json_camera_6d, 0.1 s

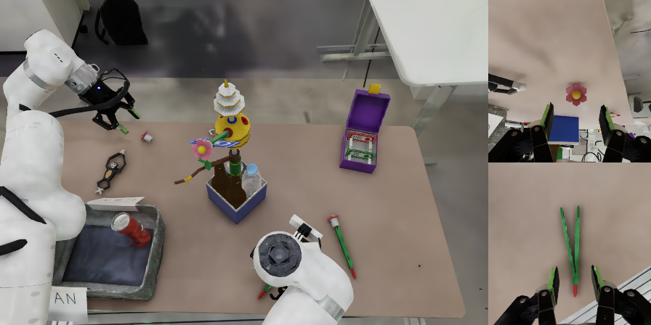R 82 271 869, 8 37 93, 82 50 -27, 45. L -357 -122 1113, 59 62 51, 44 -78 44, 61. Camera 952, 0 -51 -86
{"right": {"position": [0.082, 0.271, 0.869], "rotation": [0.565, -0.783, 0.260, 0.821, 0.502, -0.272], "gripper": 0.045}, "left": {"position": [-0.357, -0.122, 1.113], "rotation": [-0.674, 0.032, 0.738, 0.442, -0.783, 0.438], "gripper": 0.061}}

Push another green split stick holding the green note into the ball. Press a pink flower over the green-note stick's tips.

{"right": {"position": [0.084, 0.281, 0.896], "rotation": [0.568, -0.781, 0.261, 0.820, 0.510, -0.258], "gripper": 0.045}, "left": {"position": [-0.340, -0.105, 1.126], "rotation": [-0.689, 0.037, 0.724, 0.431, -0.781, 0.451], "gripper": 0.060}}
